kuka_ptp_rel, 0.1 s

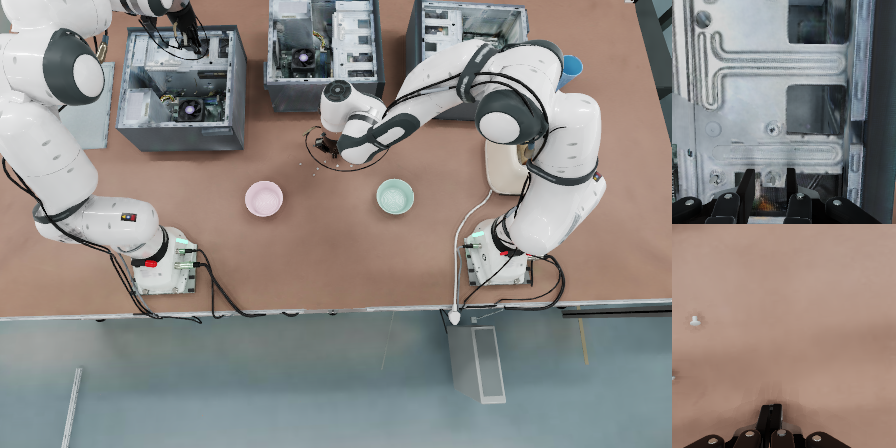R joints 41 33 16 -117 -15 148 73, 314 -21 13, 0 0 -100, -9 -100 0, 5. L joints -5 23 -6 -105 3 127 -103, 629 416 160, 0 0 -100, 100 1 0, 26. Camera -237 2 1144, 26 -2 -97, -3 -100 1

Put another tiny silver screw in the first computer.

R: PTP_REL {A1 -0.18, A2 -0.38, A3 0.12, A4 -0.10, A5 0.20, A6 -0.29, A7 -0.19}
R: GRIP(0.0)
L: PTP_REL {A1 0.03, A2 -0.06, A3 -0.01, A4 0.31, A5 -0.01, A6 -0.39, A7 0.04}
L: GRIP(26.2)
